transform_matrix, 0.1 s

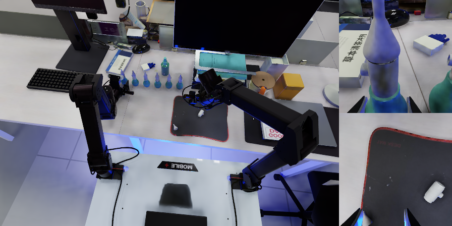R 303 -61 123, 33 34 -88, 12 -94 -32, 40. L 476 317 25, 97 -19 -18, -19 -98 1, 38. Camera -156 32 819, 49 2 -87, 7 -100 1
right matrix: 0.937 0.119 0.329 0.303 0.000 -0.941 0.340 -0.061 0.350 -0.318 -0.881 0.123; gripper: 0.040
left matrix: 0.176 -0.192 0.966 0.476 -0.021 -0.981 -0.191 0.317 0.984 0.013 -0.177 0.025; gripper: 0.038

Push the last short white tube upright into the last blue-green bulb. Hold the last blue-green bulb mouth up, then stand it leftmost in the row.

right matrix: 0.949 0.051 0.310 0.303 -0.046 -0.953 0.299 -0.065 0.310 -0.299 -0.903 0.119; gripper: 0.041
left matrix: 0.182 -0.185 0.966 0.475 -0.022 -0.983 -0.185 0.319 0.983 0.013 -0.183 0.025; gripper: 0.054
